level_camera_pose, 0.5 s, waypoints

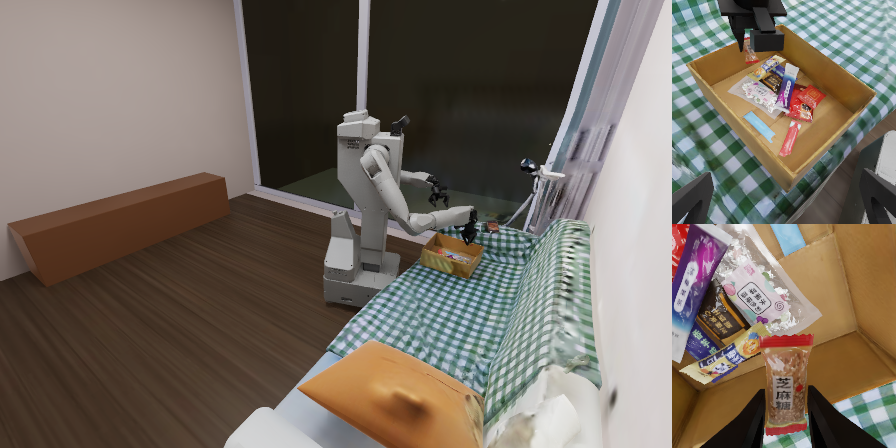R 850 979 1775, 14 99 2, 86 -13 50, 26. L 735 832 2044, 10 57 -82, -98 -9 -19, 89. Base. Camera 1154, 0 43 90, 100 0 0
R713745694514599502586487550026 L684708761510557418402491481089 B500500500

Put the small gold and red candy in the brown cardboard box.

R717764699516599501582486556021
